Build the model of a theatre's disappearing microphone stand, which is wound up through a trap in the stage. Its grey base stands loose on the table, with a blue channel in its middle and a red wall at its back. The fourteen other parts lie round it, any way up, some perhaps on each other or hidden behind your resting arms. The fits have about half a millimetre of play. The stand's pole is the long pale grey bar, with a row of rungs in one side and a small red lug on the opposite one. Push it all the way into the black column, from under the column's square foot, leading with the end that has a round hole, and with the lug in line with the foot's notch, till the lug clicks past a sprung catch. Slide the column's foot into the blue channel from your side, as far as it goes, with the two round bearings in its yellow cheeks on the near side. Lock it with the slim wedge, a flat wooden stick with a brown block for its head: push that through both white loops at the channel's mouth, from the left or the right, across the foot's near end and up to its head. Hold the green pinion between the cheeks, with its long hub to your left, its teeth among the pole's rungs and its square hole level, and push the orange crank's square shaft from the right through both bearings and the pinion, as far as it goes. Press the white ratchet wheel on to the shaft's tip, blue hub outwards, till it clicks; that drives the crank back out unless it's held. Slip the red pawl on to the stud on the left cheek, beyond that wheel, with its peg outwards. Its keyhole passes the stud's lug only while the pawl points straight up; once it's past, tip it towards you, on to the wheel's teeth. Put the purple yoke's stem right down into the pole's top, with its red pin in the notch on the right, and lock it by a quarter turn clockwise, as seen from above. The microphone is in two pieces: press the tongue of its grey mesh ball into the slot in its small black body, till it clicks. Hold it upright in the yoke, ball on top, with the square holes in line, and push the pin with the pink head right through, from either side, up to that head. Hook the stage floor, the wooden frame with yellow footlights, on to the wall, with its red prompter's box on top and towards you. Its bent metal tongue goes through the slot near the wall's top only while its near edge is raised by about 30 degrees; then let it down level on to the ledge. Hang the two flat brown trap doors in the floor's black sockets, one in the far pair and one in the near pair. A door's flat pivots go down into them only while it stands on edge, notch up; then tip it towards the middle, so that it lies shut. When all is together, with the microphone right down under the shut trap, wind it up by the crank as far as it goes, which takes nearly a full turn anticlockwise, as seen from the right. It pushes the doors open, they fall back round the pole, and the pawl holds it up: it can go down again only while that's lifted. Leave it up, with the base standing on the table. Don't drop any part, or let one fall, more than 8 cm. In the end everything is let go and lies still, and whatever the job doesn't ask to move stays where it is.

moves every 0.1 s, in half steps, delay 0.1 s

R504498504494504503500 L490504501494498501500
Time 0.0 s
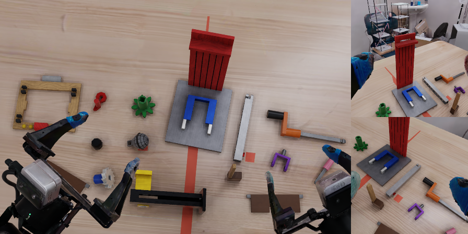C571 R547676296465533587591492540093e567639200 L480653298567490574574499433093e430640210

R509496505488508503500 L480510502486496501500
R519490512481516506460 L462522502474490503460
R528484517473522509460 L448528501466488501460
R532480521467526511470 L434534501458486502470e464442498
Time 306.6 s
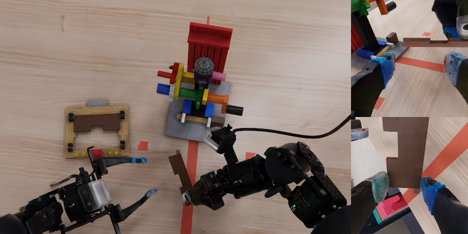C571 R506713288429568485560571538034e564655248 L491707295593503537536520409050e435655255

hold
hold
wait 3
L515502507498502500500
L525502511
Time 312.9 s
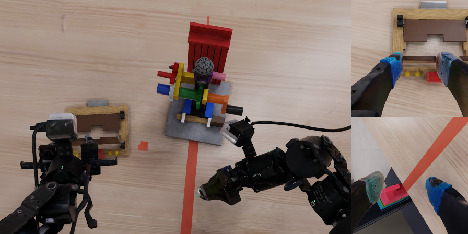C571 R513708289429569486560571537044e568652247 L455713315496570571600500505034e426650240

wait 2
L498506500500502502490
L496510498498502504490
L498510498
L502508498
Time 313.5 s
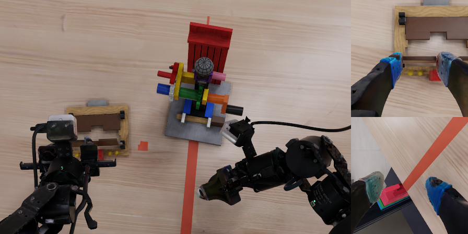C571 R513708289429569486560571537044e568652247 L454715314495571570600502504034e427651239

L502504500e511508491
Le509506491
hold
hold
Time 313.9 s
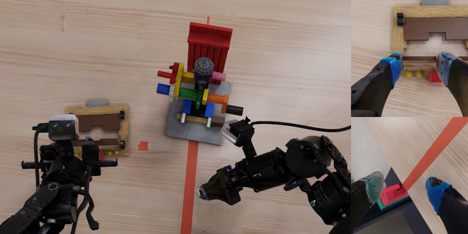C571 R513708289429569486560571537044e568652247 L455715315496570571600502504034e428652239

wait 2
L498500498498498502490
L498502498498498504490
L500504500
L502510500
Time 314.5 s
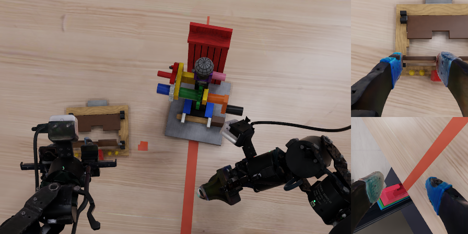C571 R513708289429569486560571537044e568652247 L454715314494571570600504505034e429652238

L500512500e519514488
L500512498e521514486
L498510498492496501490
L496508502486498501490
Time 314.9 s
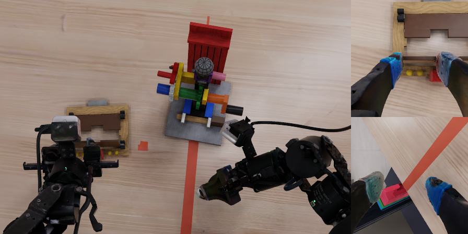C571 R513708289429569486560571537044e568652247 L454717314494572569600504504034e431654238

L499504506484500500490
L498506504482500500490
L496504502488500501490e507504507
L498504498e508506497
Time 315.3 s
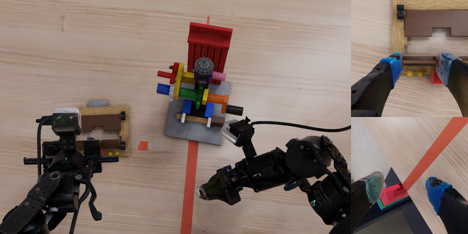C571 R513708289429569486560571537044e568652247 L455718316495578562600504503034e431654240

L498502498
L496502498
L498502498
hold
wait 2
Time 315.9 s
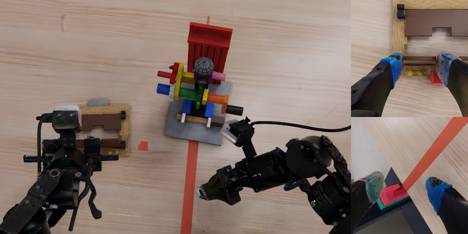C571 R513708289429569486560571537044e568652247 L455718316495578562600504504034e431654241

L498504504484500498490
L499506510470502497490
L499506510468502497490
L499502510472502499490
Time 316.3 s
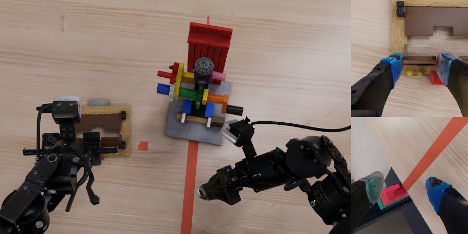C571 R513708289429569486560571537044e568652247 L455718317496587549600503503034e431654246

L499502510474502499490
L499504510474502499490
L499504508472502499490e518502540
L499502510472500501490e522502542
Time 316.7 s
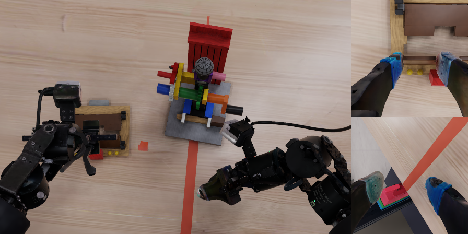C571 R513708289429569486560571537044e568652247 L454719318498595530600502501034e433654255

L499504510474500501490
L499504510474500501490
L499502508486500499490
L500500504
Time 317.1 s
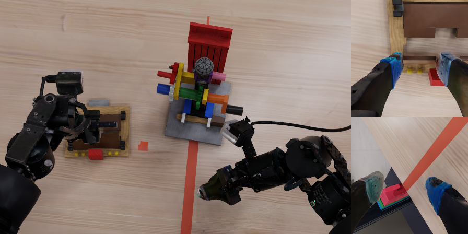C571 R513708289429569486560571537044e568652247 L454720319498599513600502502034e437653262

hold
hold
L500500502500502500514
L500500502500502500509
L500500502502500500507
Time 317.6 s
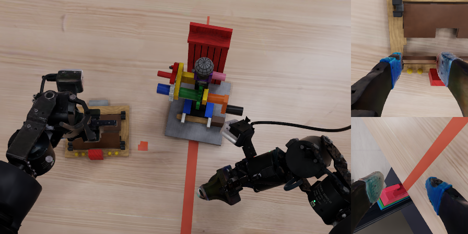C571 R513708289429569486560571537044e568652247 L454720319498599513600502502043e437653263

hold
hold
L500498504
L500478502
L502458498
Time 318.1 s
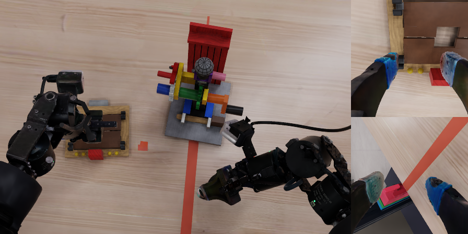C571 R513708289429569486560571537044e568652247 L455719319498599513600502501043e436653263

L500448496
L499450494
L500470496
L500490498
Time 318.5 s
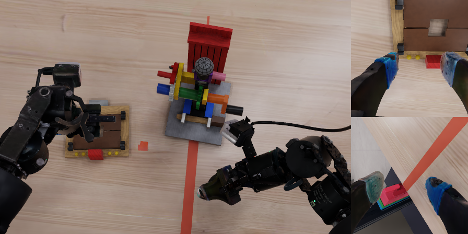C571 R513708289429569486560571537044e568652247 L455710319498599515600502501043e433651262

hold
L498500496
hold
hold
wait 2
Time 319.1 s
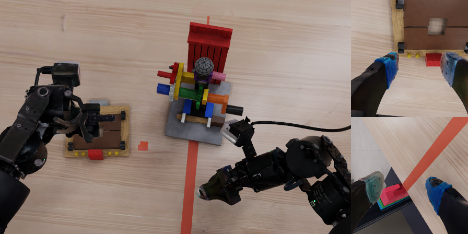C571 R513708289429569486560571537044e568652247 L455710318498599514600502501043e432651261

hold
L500502496506504499500
L501504492512506497500
L502510484525512493507
L502512478537516492507
L502516464543518490505
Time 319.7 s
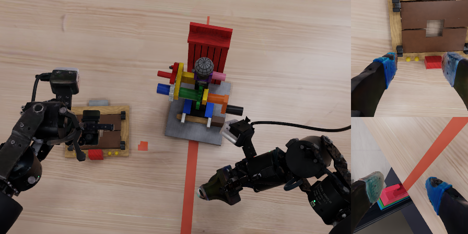C571 R513708289429569486560571537044e568652247 L455711317503595532600498495049e429651252

L504518461545520487500
L504520457545520487500
L504520457545520487500
L502522458545520489500
